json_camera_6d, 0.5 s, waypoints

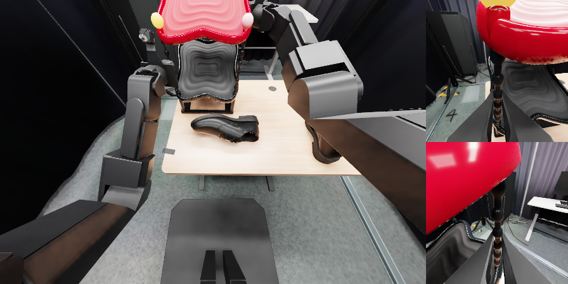R 101 -506 466, -60 -65 47, 80 -52 31, 13. L -152 -273 425, 15 -75 64, 99 13 -9, 13. Base. Camera 449, 0 -51 -86
{"right": {"position": [0.101, -0.506, 0.466], "rotation": [-0.042, -0.556, -0.830, 0.801, -0.516, 0.305], "gripper": 0.013}, "left": {"position": [-0.152, -0.273, 0.425], "rotation": [0.015, -0.644, -0.765, 0.988, 0.125, -0.086], "gripper": 0.013}, "base": [0.000, 0.000, 0.000]}

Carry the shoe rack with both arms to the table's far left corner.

{"right": {"position": [0.089, -0.503, 0.465], "rotation": [-0.037, -0.556, -0.830, 0.793, -0.522, 0.314], "gripper": 0.000}, "left": {"position": [-0.156, -0.269, 0.424], "rotation": [0.011, -0.642, -0.767, 0.989, 0.119, -0.085], "gripper": 0.000}, "base": [0.000, 0.000, -0.002]}
